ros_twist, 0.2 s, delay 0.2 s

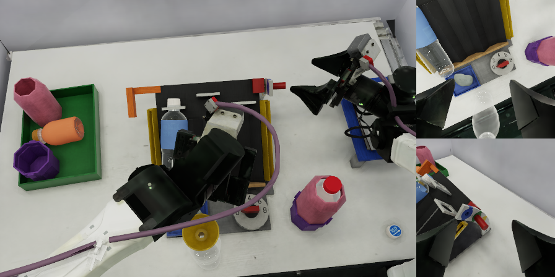R 450 -204 229, 67 74 0, 74 -67 0, 86. L 247 15 227, 58 -34 -74, -43 -90 8, 87. Camera 5 46 888, 43 -3 -90, -10 -99 -2

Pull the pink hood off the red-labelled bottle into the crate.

right_twist: {linear: {x: 0.000, y: 0.000, z: 0.000}, angular: {x: -0.01, y: -0.01, z: 0.00}}
right_gripper: {position: 0.087}
left_twist: {linear: {x: -0.141, y: -0.196, z: -0.075}, angular: {x: -0.03, y: -0.21, z: -0.51}}
left_gripper: {position: 0.087}
